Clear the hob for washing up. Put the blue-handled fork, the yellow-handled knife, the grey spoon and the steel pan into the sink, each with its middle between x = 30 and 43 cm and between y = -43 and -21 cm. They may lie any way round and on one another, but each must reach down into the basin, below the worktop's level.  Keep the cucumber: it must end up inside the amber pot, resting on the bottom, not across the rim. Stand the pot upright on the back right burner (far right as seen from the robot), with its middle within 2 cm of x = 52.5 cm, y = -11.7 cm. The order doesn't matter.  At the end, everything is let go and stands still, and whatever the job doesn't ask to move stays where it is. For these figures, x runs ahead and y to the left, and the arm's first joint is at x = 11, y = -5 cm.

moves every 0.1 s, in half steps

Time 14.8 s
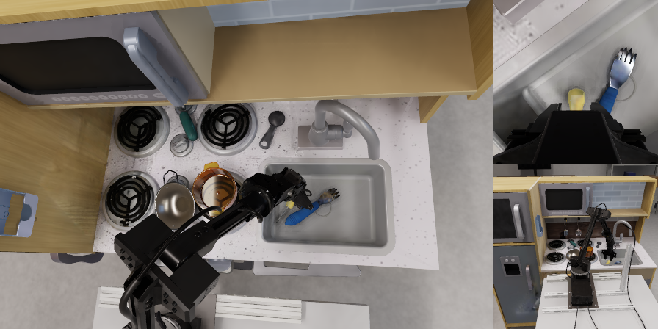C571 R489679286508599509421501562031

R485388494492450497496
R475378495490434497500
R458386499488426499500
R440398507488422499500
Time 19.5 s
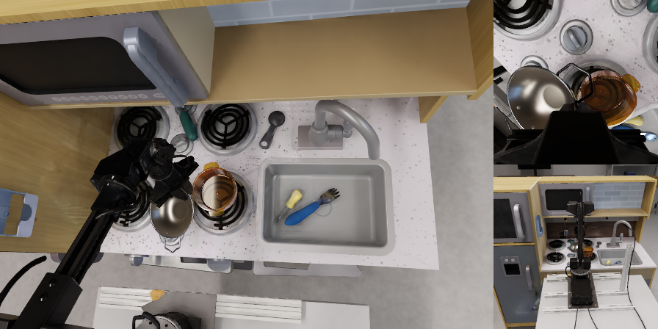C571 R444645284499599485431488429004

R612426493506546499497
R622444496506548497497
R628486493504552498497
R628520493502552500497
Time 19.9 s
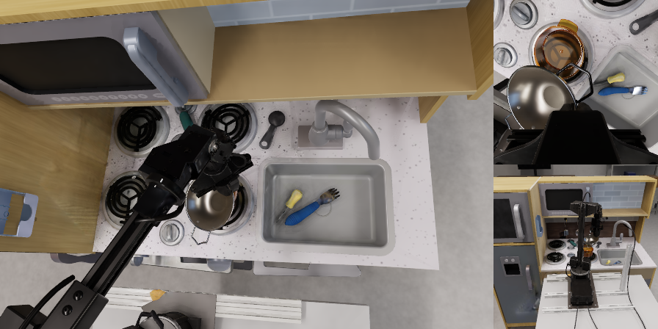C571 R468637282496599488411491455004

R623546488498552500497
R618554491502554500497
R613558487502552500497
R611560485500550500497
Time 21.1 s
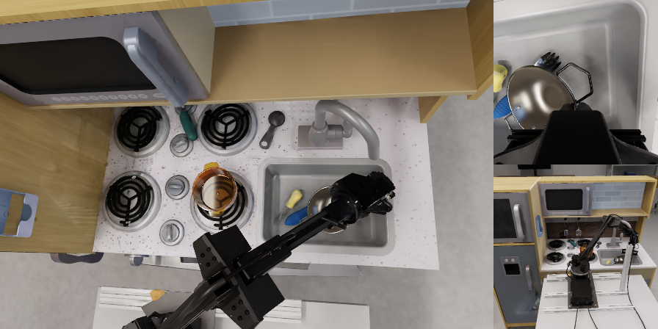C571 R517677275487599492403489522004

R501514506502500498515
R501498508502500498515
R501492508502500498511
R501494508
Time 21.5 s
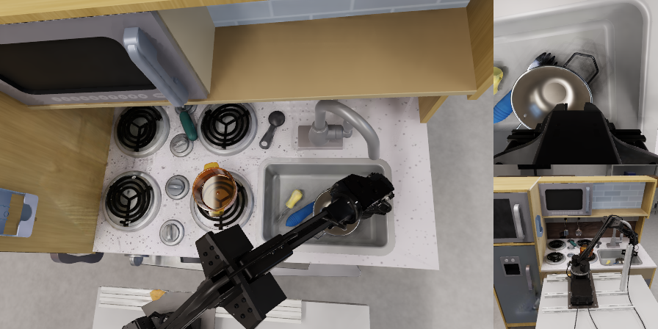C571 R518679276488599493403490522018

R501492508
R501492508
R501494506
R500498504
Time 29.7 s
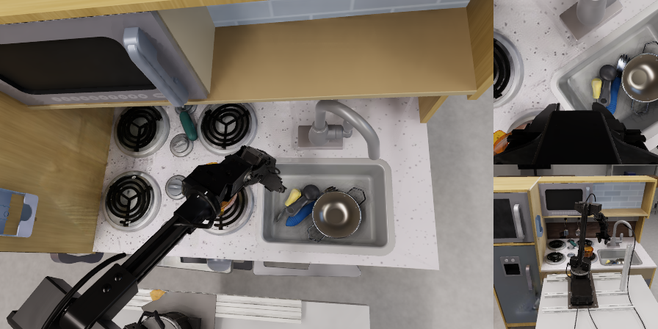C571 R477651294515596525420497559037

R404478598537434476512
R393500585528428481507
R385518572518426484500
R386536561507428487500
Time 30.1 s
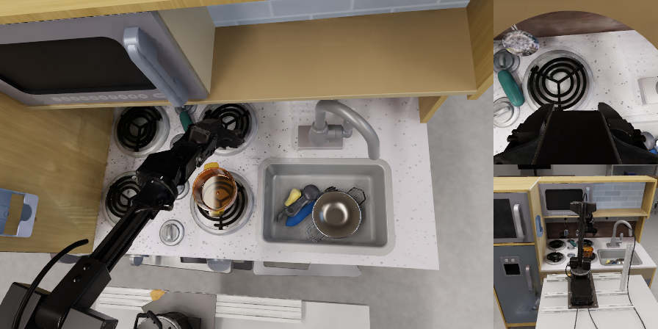C571 R457650311509586550401504511046

R385552553495432489500
R393558553489442491500
R401556554487450495500
R432554542490466497500
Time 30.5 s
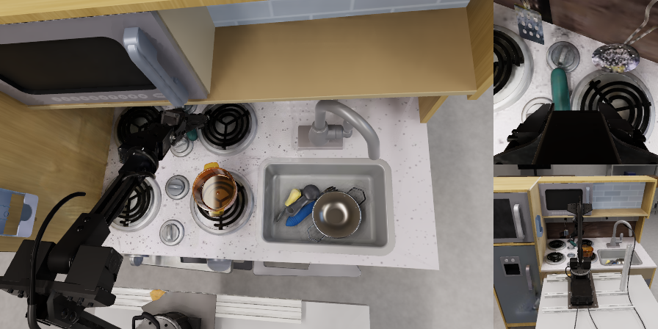C571 R438660322495589546404509472046

R461550533492480499500
R484530516496490500500
R494514505
R498504500
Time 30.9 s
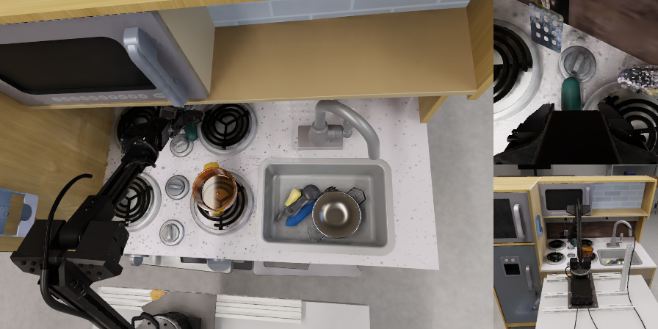C571 R435665325493590543407509465046

hold
hold
hold
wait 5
R497512506
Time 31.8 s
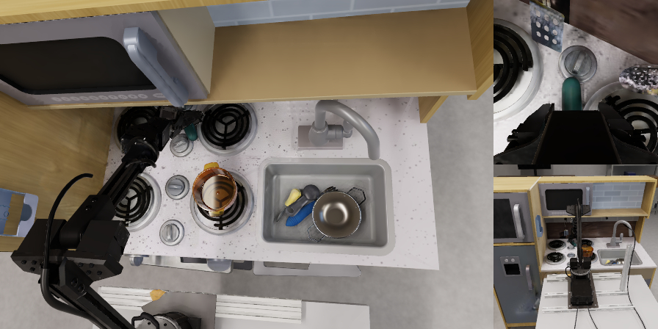C571 R435665325492590543407509465046

R493524513
R491530511
R493528509
R495518511
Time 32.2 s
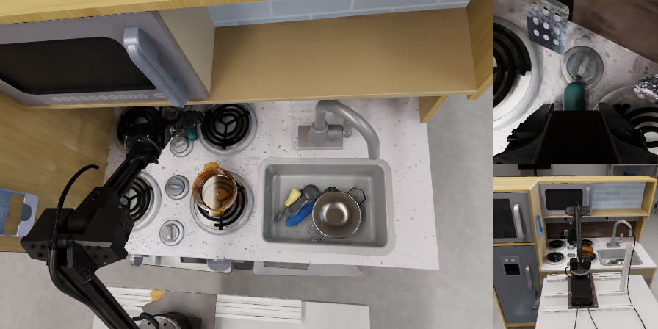C571 R433670327492590543407508465046

R499516508
R500512502498502500460
R502510498498502498460
R504504498498500498469
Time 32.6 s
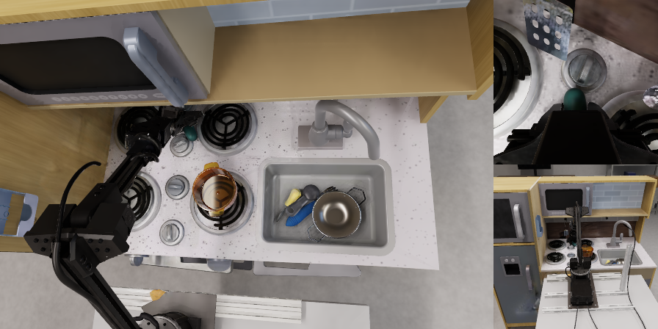C571 R433672328492590542407508465025

R504502500500500500477
R504502500500500500477
R504502498500500498477
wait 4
R500480498500504502490
R500456496500508502490
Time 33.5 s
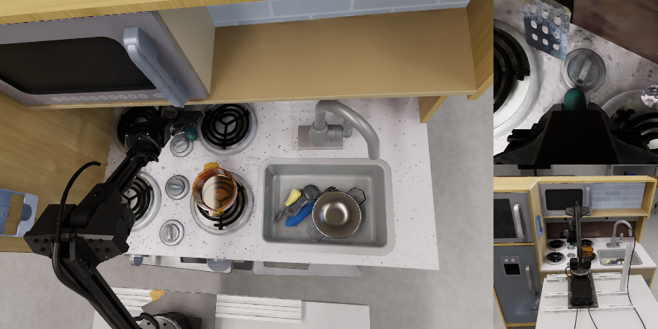C571 R433671328493590543406508467025

R504436467499522506490
R507422441499532510490
R517418420495546511490
R524414413491556513490
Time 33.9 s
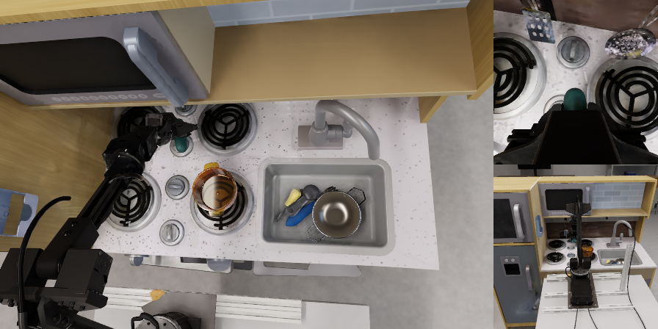C571 R434656316498591541400500495024

R538424407483558512490
R553434403477562509490
R568478412472556505490
R571514421472548503490
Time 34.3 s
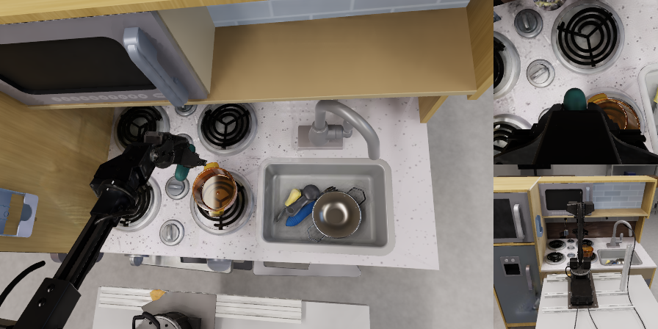C571 R445648298505597524406497535024

R555534435478536503490
R536538448484524502490
R517522470492512501490
R507508489
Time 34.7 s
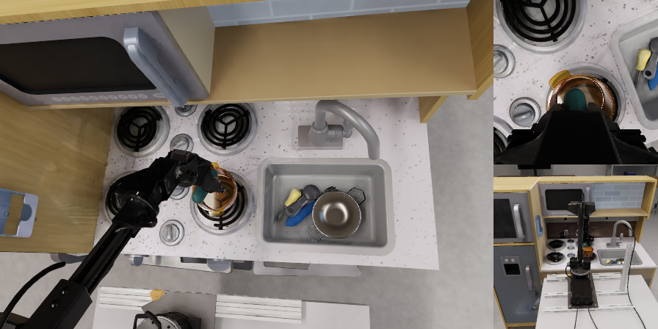C571 R451653290507599513412500548024

hold
hold
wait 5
R506512497
R509526495
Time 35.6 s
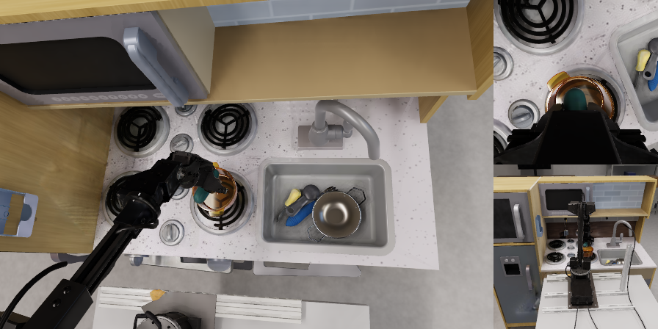C571 R452655289507599514413499549024

R507532495
R502534498
R500532502
R500532502
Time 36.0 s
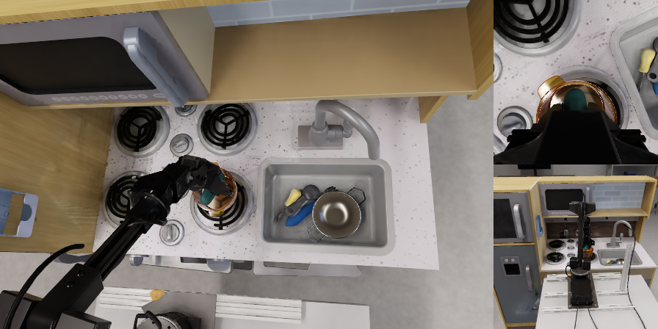C571 R453661290508599514413499549024

R500526502
R502520502
R502514500
R500510500
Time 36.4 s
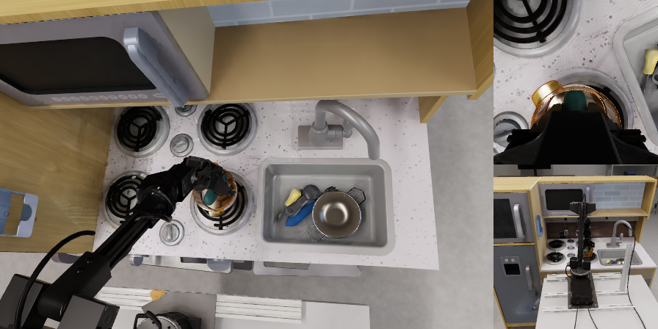C571 R453664290507599514413500549024

R498506498498498500514
R500504498498498500511
R500502498498498500508
hold
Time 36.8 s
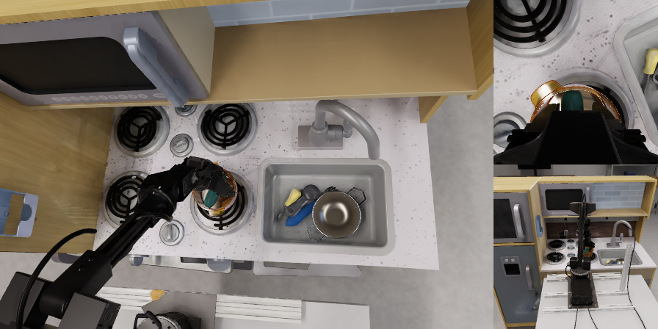C571 R453665290507599513413500549034

hold
hold
hold
hold
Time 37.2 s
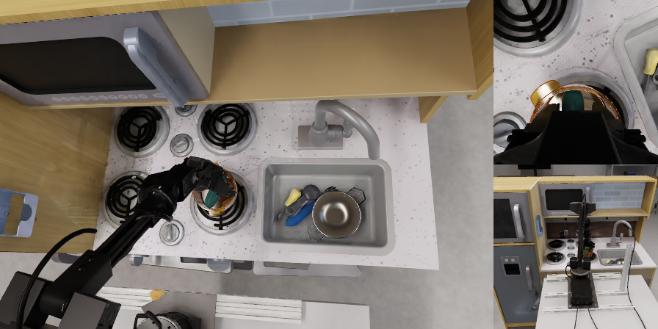C571 R453665290507599513413500549034

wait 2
R500482500
R498466498
R502452496510500499494
R505442493522500496494
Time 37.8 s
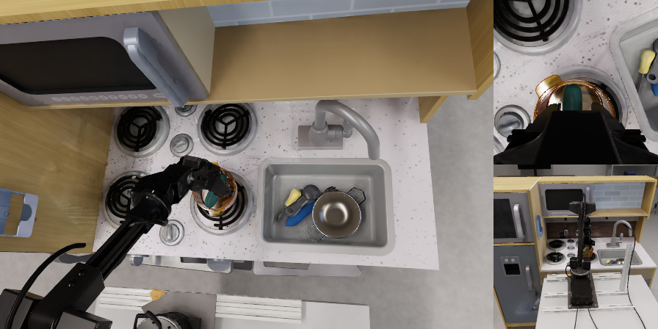C571 R453659289508598516412500548031

R521456475535502490500
R537474457543502485500
R536498464531506488500
R528518481519508492500
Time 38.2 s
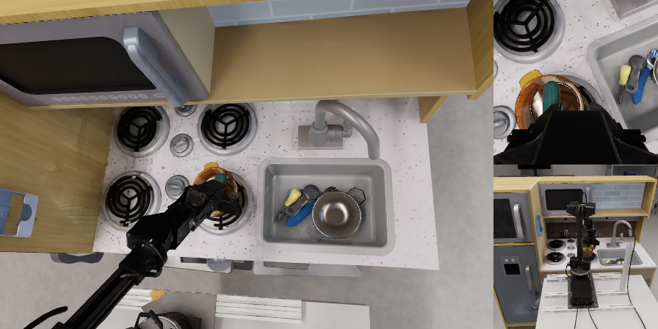C571 R459655283517590539411497546029

R513516492508504497500
R501510492
hold
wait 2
R500512504
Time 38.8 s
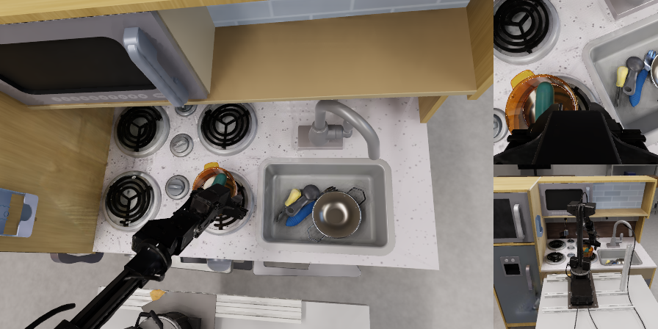C571 R460657283518590540412496547029

R503524508
R505528509
R505526507
R503518508
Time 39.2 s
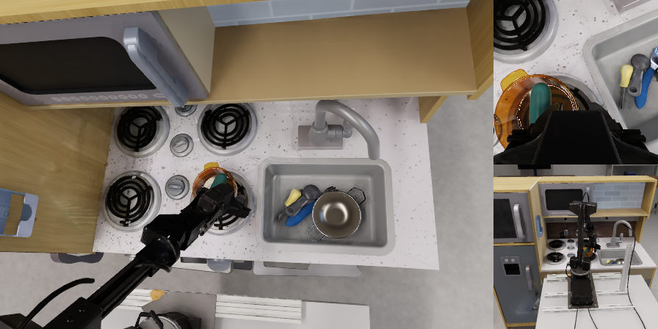C571 R461663283517590539412496547029

R503514508
R503508506500502500472
R500502504500500500472
R500498504502500500486
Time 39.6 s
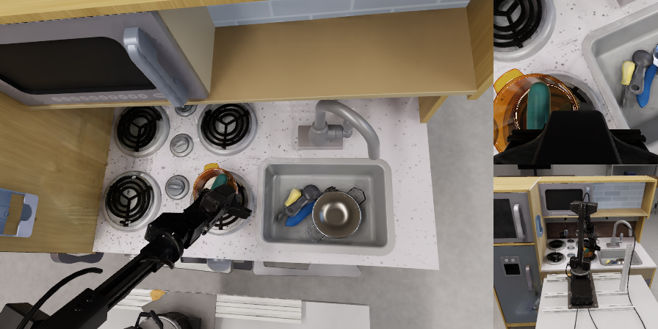C571 R461664283517591538413496548007

R501498506502500500495
R503496506502500498495
R501498506502500498495
R500498504
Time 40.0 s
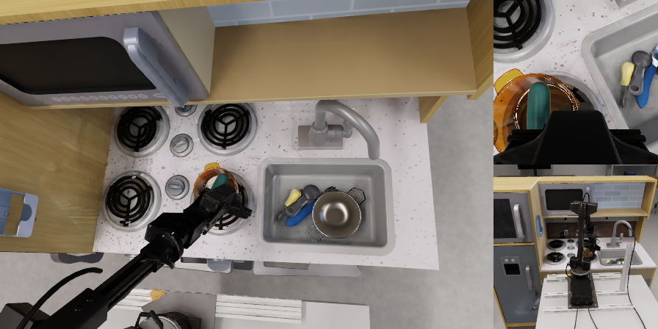C571 R461664283518591539413496549007

hold
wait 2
R501484506
R503466510
R505472540500498500495
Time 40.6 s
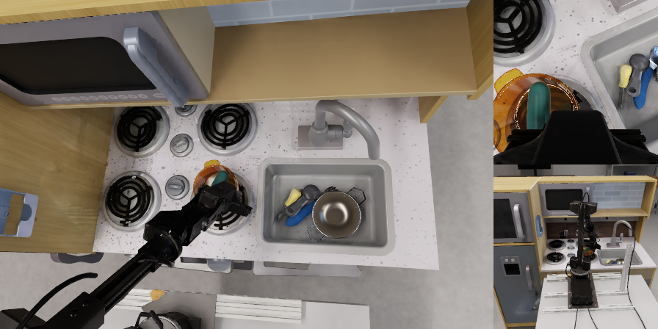C571 R462661286518590539413496549007

R508482572502496500495
R510492591502494500495
R507502592498494500495
R503512594498494500495
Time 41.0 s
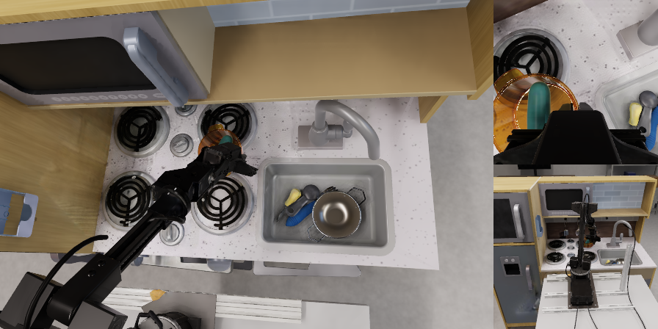C571 R465658304518589541412496547007

R497518595498494500495
R495516581496494500495
R496506569496494500495
R498518536
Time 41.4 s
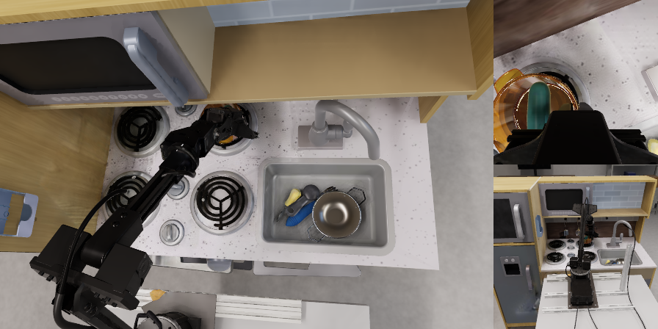C571 R465660319516590541410496544007

R497532512
R496526498498500502517
R498510498498500502517
R498502498498500500512
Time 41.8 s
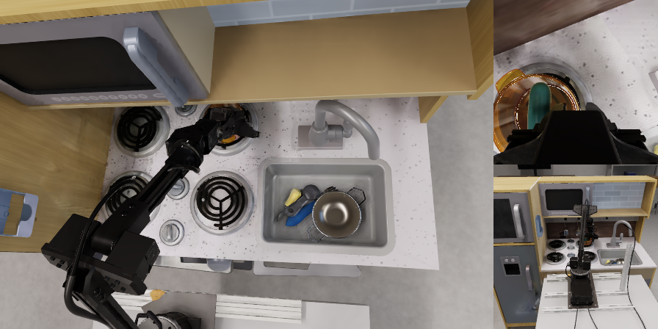C571 R465664320516590540410496544021

R496502496
R498502498
R496502498
hold
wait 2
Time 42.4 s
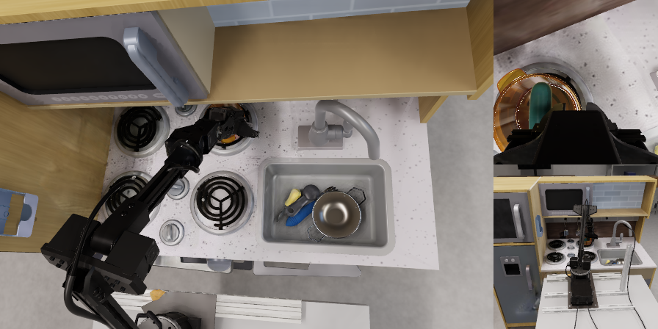C571 R465664320516590540410496544022

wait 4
R497482490
R494464483
R492438465515500494534
R490426447529500491534
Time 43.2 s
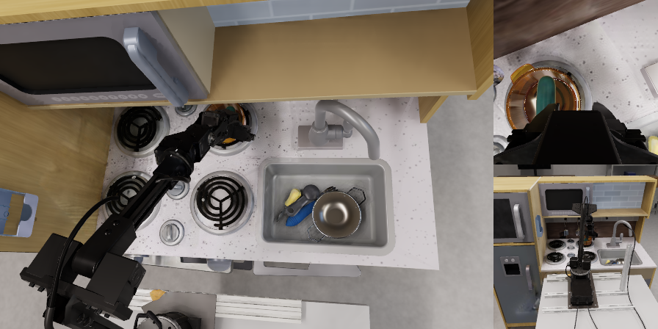C571 R464656316518587546410495544044

R489432441506500497521
R489440443479500506500
R496466468485500506500
R503484494
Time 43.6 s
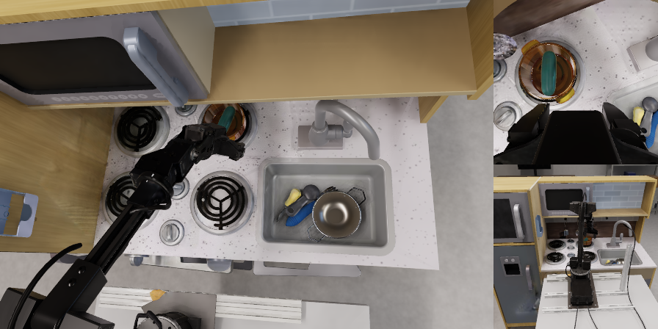C571 R460648306515591539410497543056

R502494502
R504496502
R504498502
R502498502
R502498502
R504498500
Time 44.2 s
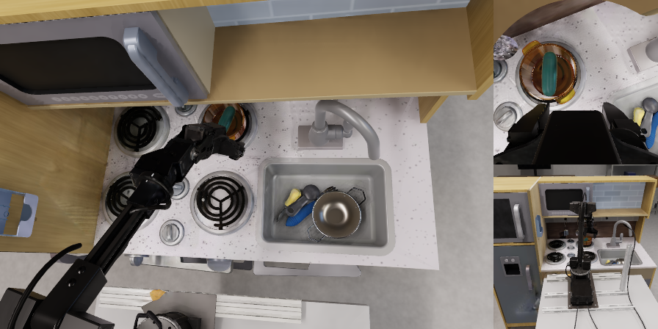C571 R461648306515591539410496543056

R502498500
hold
hold
hold
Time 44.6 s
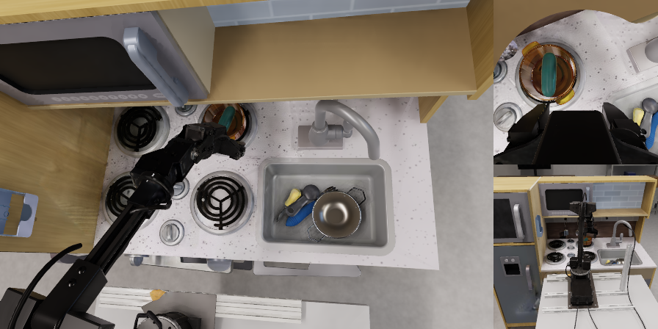C571 R461648306515591539410496543056

hold
hold
hold
hold
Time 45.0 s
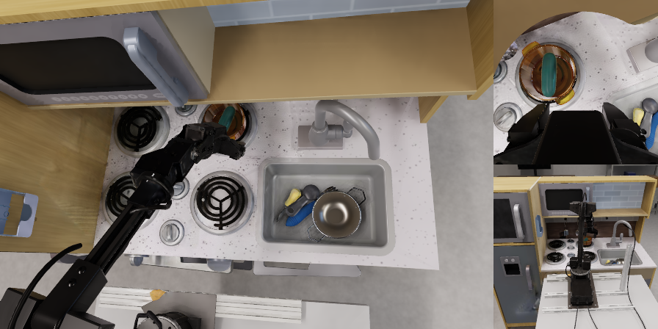C571 R461648306515591539410496543056

hold
hold
hold
hold
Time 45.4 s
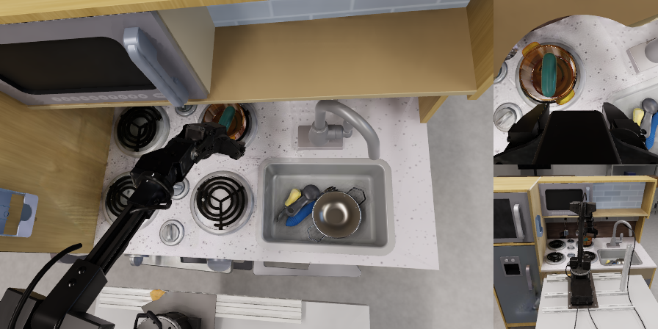C571 R461648307515591539410496543056

done
